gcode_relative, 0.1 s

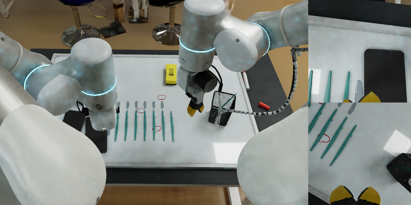R 597 -130 133, -2 -1 -100, 52 -85 0, 17. L 595 174 53, 0 1 -100, -2 100 1, 7. Camera 61 34 836, 64 -3 -77, -3 -100 1

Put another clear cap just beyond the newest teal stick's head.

T1 G91 G1 X14.1 Y-23.7 Z6.2 A0.0 B-0.1 C10.1 S16.6
T2 G91 G1 X13.6 Y-22.3 Z0.3 A-0.1 B-0.2 C-0.3 S0.0
